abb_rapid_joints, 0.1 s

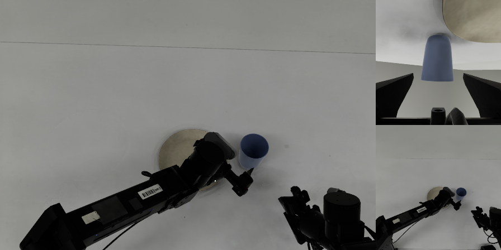R joints 7 44 41 -46 -15 70, 220 -222 84, 60 37 -71, 59 41 70, 41. L joints -49 107 75 0 0 -3, 339 -116 92, 54 -66 -52, 76 65 -4, 86. Camera -34 6 883, 51 1 -86, 3 -100 1
T_ROB_R: MoveAbsJ [7.3,43.8,41.2,-46.3,-15.0,70.0], vmax, fine, tool0;
T_ROB_R: g_MoveTo 40.8;
T_ROB_L: MoveAbsJ [-48.8,106.5,74.8,0.0,0.4,-2.7], vmax, fine, tool0;
T_ROB_L: g_MoveTo 86.3;

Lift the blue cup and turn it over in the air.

T_ROB_R: MoveAbsJ [4.3,43.4,41.9,-48.1,-18.6,69.1], vmax, fine, tool0;
T_ROB_R: g_MoveTo 39.2;
T_ROB_L: MoveAbsJ [-49.3,107.8,76.0,-0.2,0.3,-0.5], vmax, fine, tool0;
T_ROB_L: g_MoveTo 87.1;
